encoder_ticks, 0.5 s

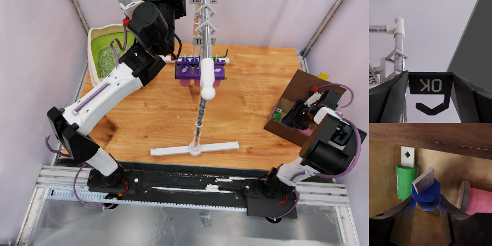R joints -31 87 45 -20 -22 -3, 295 -409 50, 56 10 -82, -30 -90 -31, 31. L joints -42 87 97 14 -43 -83, 393 75 578, 96 6 28, -29 15 95, 67. Camera -193 27 921, 46 2 -89, 6 -100 1
1694,3041,2556,1826,1803,2018,31,1571,3040,3148,2203,1559,1102,67

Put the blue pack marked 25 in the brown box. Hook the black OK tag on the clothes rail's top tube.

1694,3042,2556,1826,1803,2018,16,1571,3036,3150,2202,1561,1106,52
